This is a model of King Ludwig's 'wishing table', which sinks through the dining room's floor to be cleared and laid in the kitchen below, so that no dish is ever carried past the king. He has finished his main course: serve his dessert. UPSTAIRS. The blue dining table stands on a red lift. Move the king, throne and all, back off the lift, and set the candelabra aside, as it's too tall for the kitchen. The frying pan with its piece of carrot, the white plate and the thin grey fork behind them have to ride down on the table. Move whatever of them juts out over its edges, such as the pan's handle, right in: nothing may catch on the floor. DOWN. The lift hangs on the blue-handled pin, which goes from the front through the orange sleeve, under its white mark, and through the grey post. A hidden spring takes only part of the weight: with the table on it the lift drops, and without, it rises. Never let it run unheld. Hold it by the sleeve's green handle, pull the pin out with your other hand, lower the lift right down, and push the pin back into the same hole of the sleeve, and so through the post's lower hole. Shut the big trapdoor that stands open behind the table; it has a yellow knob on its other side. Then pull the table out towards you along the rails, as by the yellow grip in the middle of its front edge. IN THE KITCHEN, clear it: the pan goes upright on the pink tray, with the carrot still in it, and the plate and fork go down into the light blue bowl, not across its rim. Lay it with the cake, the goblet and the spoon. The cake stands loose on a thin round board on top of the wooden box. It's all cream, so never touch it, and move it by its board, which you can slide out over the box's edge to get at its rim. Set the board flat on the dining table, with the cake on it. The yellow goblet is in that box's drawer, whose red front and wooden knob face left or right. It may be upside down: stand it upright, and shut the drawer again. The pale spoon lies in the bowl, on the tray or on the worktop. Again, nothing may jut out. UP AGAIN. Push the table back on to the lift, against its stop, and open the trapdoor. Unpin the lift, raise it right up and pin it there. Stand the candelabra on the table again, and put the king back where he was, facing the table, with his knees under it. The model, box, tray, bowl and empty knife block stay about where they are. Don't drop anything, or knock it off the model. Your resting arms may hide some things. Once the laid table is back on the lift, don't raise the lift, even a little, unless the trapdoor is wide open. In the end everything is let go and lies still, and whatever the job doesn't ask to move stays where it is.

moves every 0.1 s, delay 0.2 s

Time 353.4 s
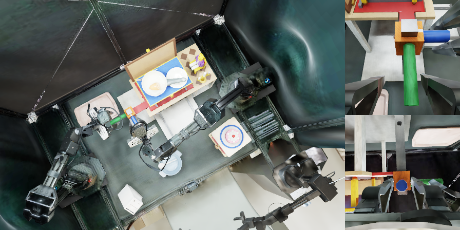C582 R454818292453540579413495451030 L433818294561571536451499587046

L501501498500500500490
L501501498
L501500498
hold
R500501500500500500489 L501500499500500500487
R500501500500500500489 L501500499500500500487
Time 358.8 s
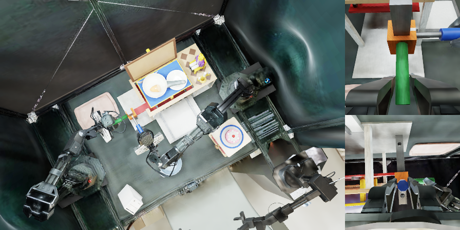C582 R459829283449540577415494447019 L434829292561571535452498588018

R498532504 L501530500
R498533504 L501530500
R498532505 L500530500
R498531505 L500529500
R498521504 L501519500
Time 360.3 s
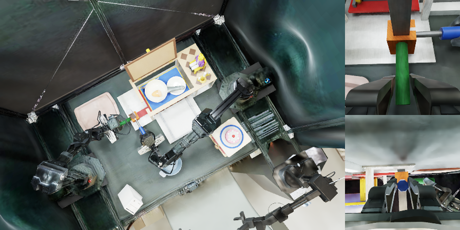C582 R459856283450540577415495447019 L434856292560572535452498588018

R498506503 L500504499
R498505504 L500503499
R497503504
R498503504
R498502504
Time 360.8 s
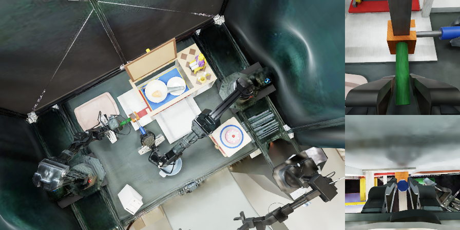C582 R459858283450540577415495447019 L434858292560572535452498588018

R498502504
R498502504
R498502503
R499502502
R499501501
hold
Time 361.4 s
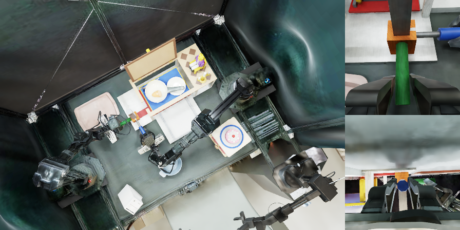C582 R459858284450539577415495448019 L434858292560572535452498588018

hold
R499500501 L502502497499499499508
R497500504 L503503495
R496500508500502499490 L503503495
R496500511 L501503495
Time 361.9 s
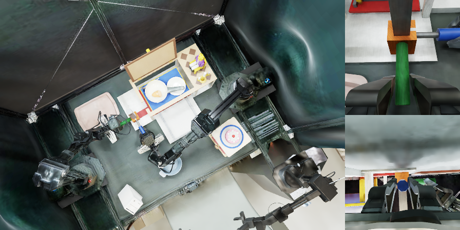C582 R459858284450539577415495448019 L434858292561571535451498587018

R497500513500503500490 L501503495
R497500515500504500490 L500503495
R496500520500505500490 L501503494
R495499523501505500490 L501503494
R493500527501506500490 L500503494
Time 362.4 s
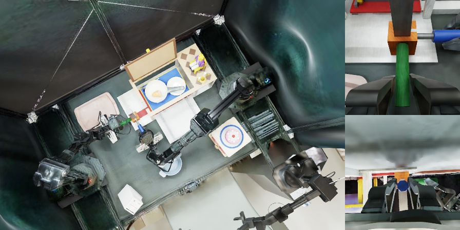C582 R457858286451539578414494449019 L435858292561571536450498587018

R493500527501505499490 L500502495
R494500523501505499490 L500503494
R494500523501505499490 L500503494
R494500523500505499490 L500503495
R493500524500504499490 L501502495
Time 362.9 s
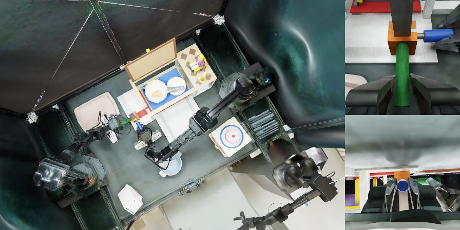C582 R455858290452539579413494451019 L435858292561571536450498587018

R493500524500504499490 L501502495
R493501523500504499490 L501503495
R496501519500503499490 L501502495
R497500516500503499490 L501502495
R497501516500503499490 L501502495
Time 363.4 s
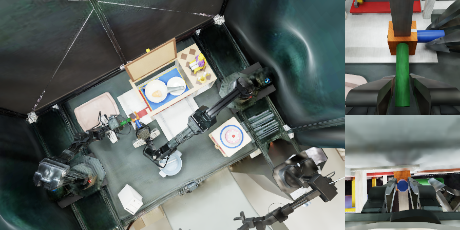C582 R454858292453539579413494451019 L435858292561571536450498587018

R497500516500503499490 L501502495
R497500516500503499490 L501503495
R497501516500503499490 L501502495
R497500515 L500502495
R497500516 L500503495
R497501517500503499490 L501502495
R497500515 L501502495
R497500516500503499490 L500502495
R497500516500503499490 L500503495
R497500516500503499490 L500502495
R497500516500503499490 L500502495
R497500516500503499490 L500503495
R497500516501503499490 L500502495
R497500517500503499490 L500502495
R497500516 L501502495
R497500517500503499490 L500502495
R497500517501503499490 L500502495
R497500516500503500490 L500502495
R497499516500503500490 L501502496
R497500516500503499490 L500502496
R497500516500503499490 L500501497
R497500516500503499490 L501501496
R498500507500501499490 L500501497
R500501498500499499490 L500501497
R500500499500499499516 L500501497500501500518
R499500500499499500516 L500502497500501500518
R499500500499499500512 L501501499500500500511
R501499496 L500499503
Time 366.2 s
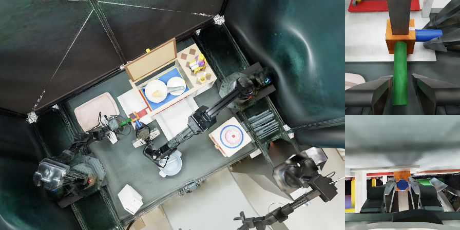C582 R453858293453539579413495451027 L435858291561571535451499587029

R503499494 L500499502
R503499493 L499499503
R502498494 L499499503
R507492485 L500488502
R512488477 L500477502
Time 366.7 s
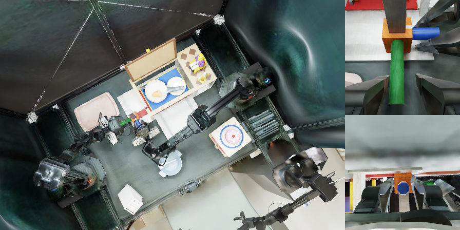C582 R453859294454540579413495451034 L435859290561571535451499587035

R515473475496501498500 L500467503
R515461478493503497500 L501463505503502500500
R509451490489504496500 L501474505503502500500
R506451500487504496500 L501485506503502500500
R503452506485504496500 L501493505
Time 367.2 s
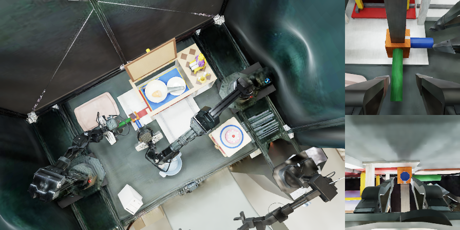C582 R459852287456544578412497452034 L435850290561572534450501587035

R501467508490504497500 L501494506
R501469510490503496500 L501494506
R502466509488502495500 L501494506
R502456509485502496500 L501495505
R501467508490502499500 L500497503
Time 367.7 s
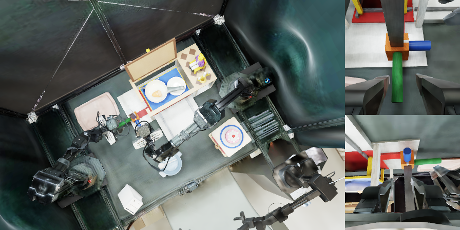C582 R461837288462559571410496456034 L435848290561572534452499588035

R500468507489501499500 L499498502
R501464506487500498500
R501456507485500498500
R499466507489501500500
R499467508489500500500
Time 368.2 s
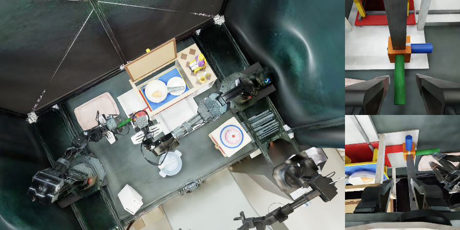C582 R463823290467573560410493458034 L435847291561571535452499587035

R501465506487498500500
R501456508485497501500
R499466508489499501500
R499466508489498502500
R500465506488496502500
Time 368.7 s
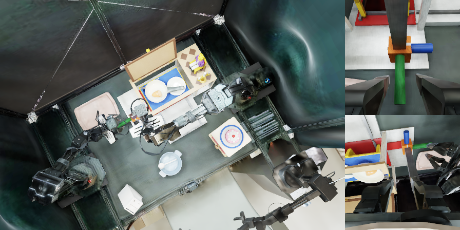C582 R464808293467582546410488458034 L435847291561571535451499587035

R501456508485495503500
R499466507489497502500
R499469512489497502500
R500468513488496502500
R501459517486495503500
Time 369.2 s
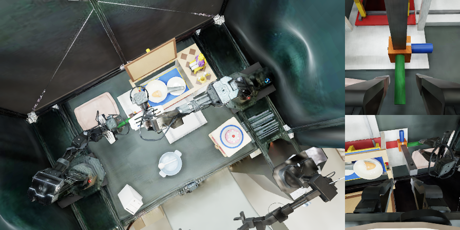C582 R465795297465588531412480456034 L435847291561571535451499587035

R500469515490497503500
R500475519491497502500
R500476522490496502500
R501471528489495502500
R499477524492498502500
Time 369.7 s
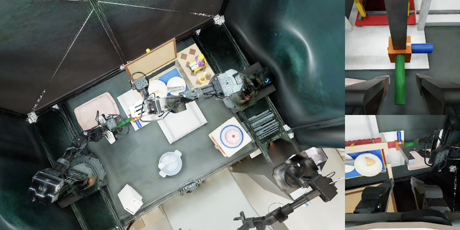C582 R466783303462591515415472455034 L435847291561571535451499587035

R499482526492498502500
R500486527492497501500
R500484535491497502500
R499489529494499501500
R499489529494499502500
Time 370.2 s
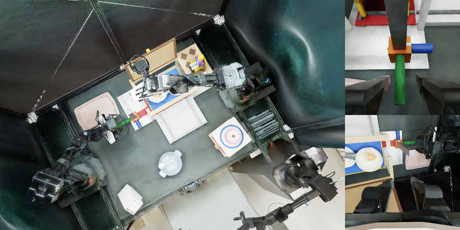C582 R468775315461592503417466455034 L435847291561571535451499587035

R499490530493498502500
R499487537492499503500
R499490531494500503500
R499489529494499504500
R499489529494497505500
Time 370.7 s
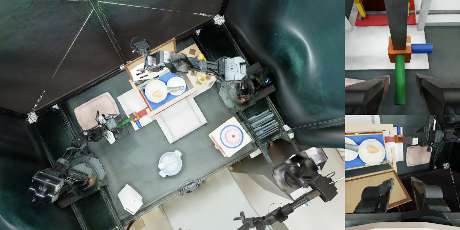C582 R468771330460591494417461459034 L435847291561571535451499587035

R499488537493498505500
R498490531495500504500
R498492530495499504500
R498495530494496505500
R498496539493497505500
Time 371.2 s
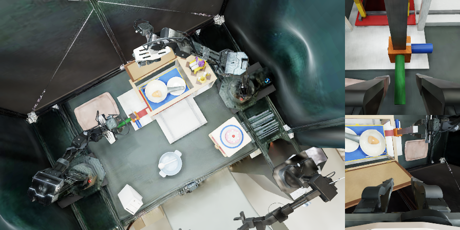C582 R470766343456589488420454462034 L435847291561571535451499587035

R496499533495499504500
R497509530493497502500
R497517529491494501500
R499523536489494500500
R501533534486494498500
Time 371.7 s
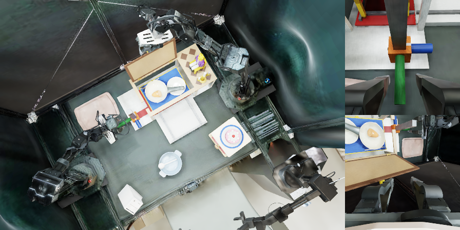C582 R472763356451585479425447462034 L435847291561571535451499587035

R501537522485493496500
R500537513486493496500
R498533505489496496500
R496528500492497497500
R495524500494499498500
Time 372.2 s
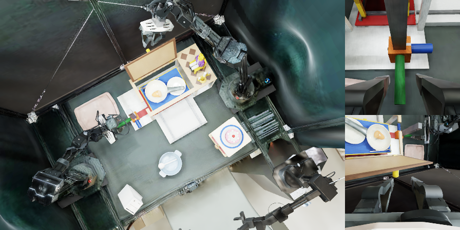C582 R474773366456581462426443465034 L435847291561571535451499587035

R494519498496499499500
R494515497
R494511495
R494508494
R495506492
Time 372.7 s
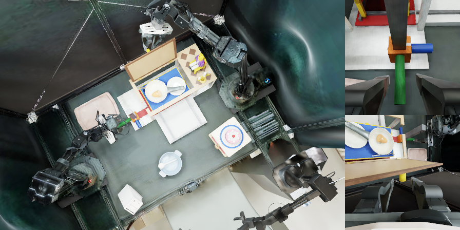C582 R474781366459581458423444468034 L435847291561571535451499587035

R495505491
R495503493
R496501495
R497500496
R497500497
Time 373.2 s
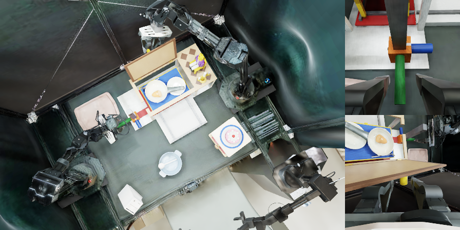C582 R473784364459581458423445468034 L435847291561571535451499587035

R496500496
R496500496
R497499497
R498500498
hold
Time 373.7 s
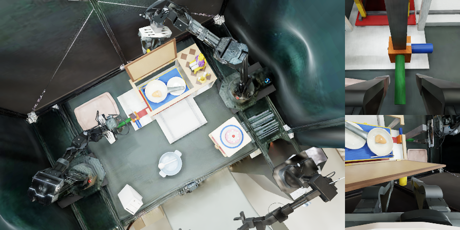C582 R473784363459580457424444467034 L435847291561571535451499587035

hold
hold
hold
hold
R499502500
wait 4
R499501500500500500486
R500502500500500500486
R500501500500500500481
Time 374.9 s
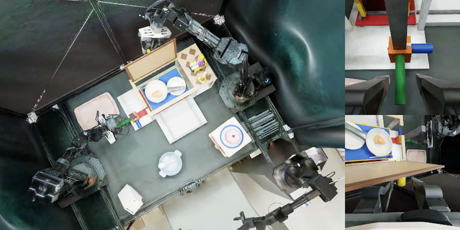C582 R472784363459580457425443467031 L435847291561571535451499587035

R500501500500500500489
R500500500500500500494
hold
hold
hold
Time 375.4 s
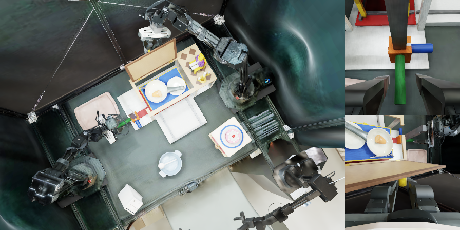C582 R472784363459580457424444467014 L435847291561571535451499587035

R499499499500499500506
hold
R502498494503499502500
R506497489505498504500
R511496478509495506500
R516495470512493507500
R521498463515492508500
R523500460517491509500
R517501469513493507500
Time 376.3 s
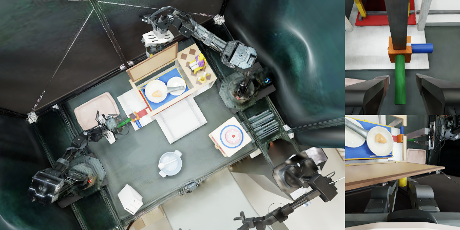C582 R476783357454581463430442458014 L435847291561571535451499587035

R517506471513493506500
R518508469515493508500
R515508474513494506500
R516512474514493506500
R517515471516492507500
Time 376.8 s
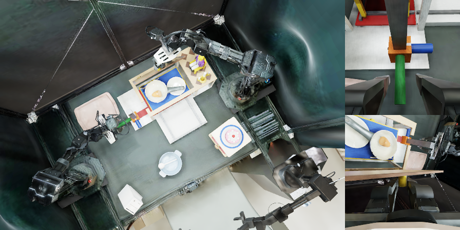C582 R483785344447582476442445440013 L435847291561571535451499587035

R514513477513493505500
R513516478514493506500
R514520477516492507500
R512516482513494505500
R511520482514493505500
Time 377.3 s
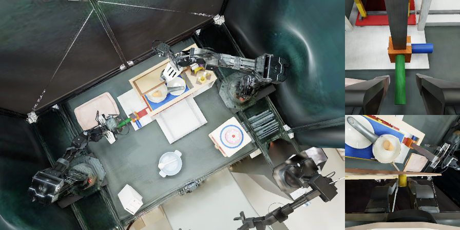C582 R489791334441580487453453425013 L435847291561571535451499587035

R512525480516492506500
R513533478520490507500
R512535480521490507500
R508523488515493505500
R506522491514493504500
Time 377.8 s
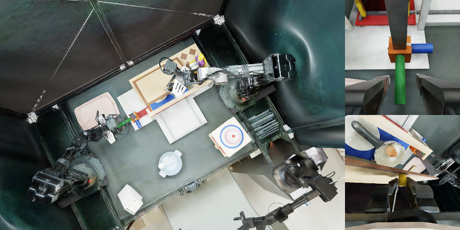C582 R494801325435576498466468412013 L435847291561571535451499587035

R505523493514493504500
R505524493515493503500
R504522495514493502500
R504520496512494501500
R503519496511494500500
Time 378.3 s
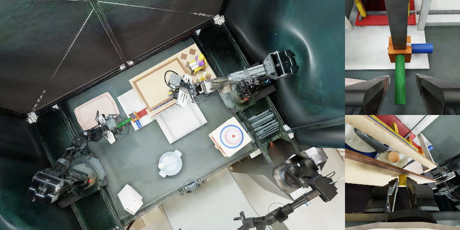C582 R496810322429570506475483405013 L435847291561571535451499587035

R503519497510495500500
R503517498508496499500
R502515498508496499500
R503516498508497499500
R503517498508497499500
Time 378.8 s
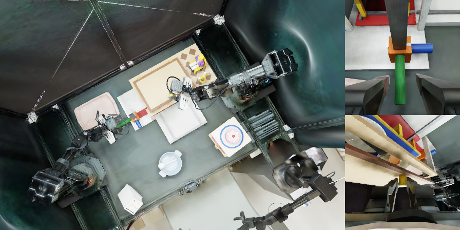C582 R496815321427567510480492402014 L435847291561571535451499587035

R502515499507497499500
R502512499505497498500
R502510499504498498500
R502509500503498498500
R502509500503498498500
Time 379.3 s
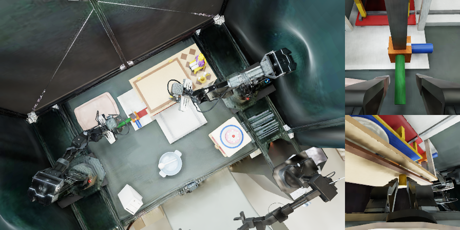C582 R497817320426566512482497402014 L435847291561571535451499587035

R502508500503498498500
R502508500503499498500
R501507500503499498500
R502508500503499498500
R502508500503499498500
R502506500
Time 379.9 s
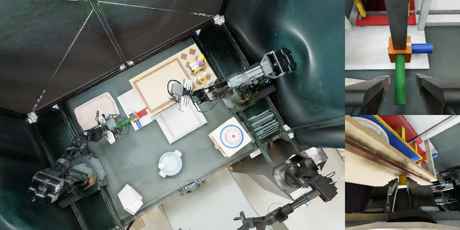C582 R497817320426566512483498402014 L435847291561571535451499587035

R501504500
R501504500
R501503500
R501503500
R501502501
hold
